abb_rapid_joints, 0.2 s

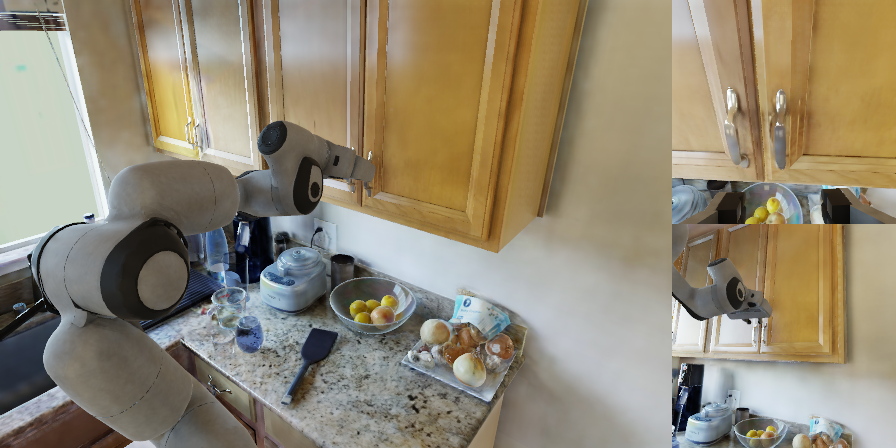R joints -5 -25 17 -129 -6 167 59, 546 137 637, 89 8 -45, 9 -100 0, 43. Camera -247 -493 938, 70 59 -40, 64 -77 0
MoveAbsJ [-4.9,-25.5,16.6,-129.2,-5.9,167.4,58.9], vmax, fine, tool0;
g_MoveTo 42.8;

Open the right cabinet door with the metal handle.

MoveAbsJ [-7.6,-22.6,18.9,-126.4,-7.4,169.5,61.1], vmax, fine, tool0;
g_MoveTo 42.7;
